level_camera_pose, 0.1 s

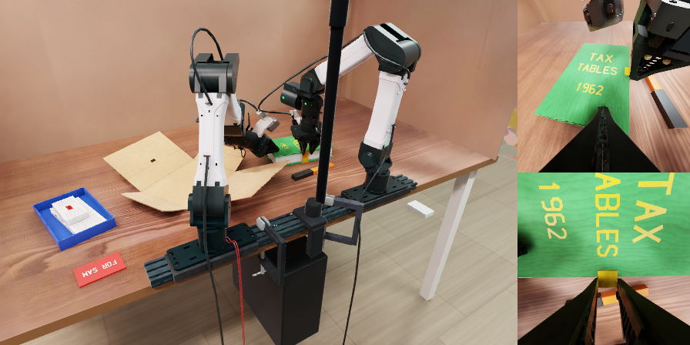R 157 513 1045, 0 99 16, 96 -5 29, 22. L 53 511 1060, 77 48 43, 48 2 -88, 0. Camera 565, 0 49 87, 100 0 0
R539628511500599516596495529022 L513628515577548543548502412000

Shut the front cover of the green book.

R539628511500599515596495529046 L513622515576548543548503412000
